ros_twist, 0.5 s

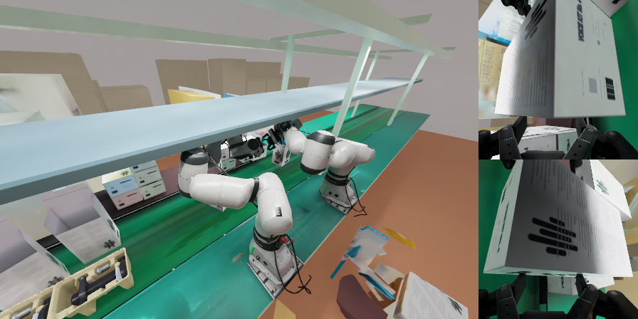R 562 -195 200, 58 46 -67, 77 -7 63, 71. L 573 -35 202, 68 -46 -57, -62 6 -78, 70. Camera -245 678 790, 67 -52 -53, -61 -79 1

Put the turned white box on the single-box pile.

right_twist: {linear: {x: 0.119, y: -0.079, z: -0.007}, angular: {x: 0.01, y: 0.01, z: 0.10}}
right_gripper: {position: 0.070}
left_twist: {linear: {x: 0.107, y: -0.076, z: -0.005}, angular: {x: 0.04, y: 0.00, z: 0.12}}
left_gripper: {position: 0.070}
